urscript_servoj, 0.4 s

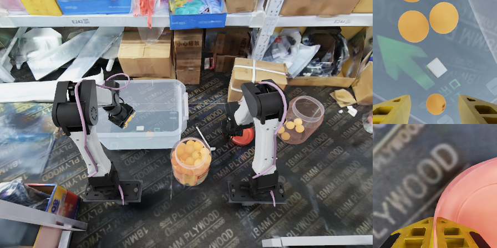R joints 12 124 40 15 6 18, 331 -218 42, 36 -2 -93, -12 -99 -2, 1. L joints 5 109 52 -21 9 -52, 338 272 128, 21 -14 -97, 80 -54 25, 44. Camera -197 -12 1011, 50 1 -86, 1 -100 0
servoj([0.2023, 2.1722, 0.6911, 0.2693, 0.0970, 0.3111]) # right
rq_move(252) # right
servoj([0.0844, 1.9078, 0.9065, -0.3709, 0.1579, -0.9062]) # left
rq_move(136) # left

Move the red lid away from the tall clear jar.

servoj([0.3105, 2.2702, 0.8236, 0.1932, 0.1561, 0.4630]) # right
rq_move(255) # right
